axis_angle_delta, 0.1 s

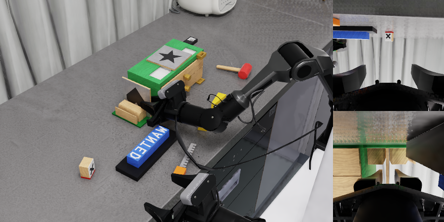R 459 42 57, 98 6 -17, -6 100 1, 23. L 184 303 105, 99 2 -14, -2 100 -3, 89. Camera -188 752 806, 49 -60 -63, -78 -63 0

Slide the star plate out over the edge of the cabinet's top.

right position: 0.0 0.0 0.3; rotation: 0.25 0.51 -0.82 0.4; gripper: 2.4
left position: 0.0 0.0 0.0
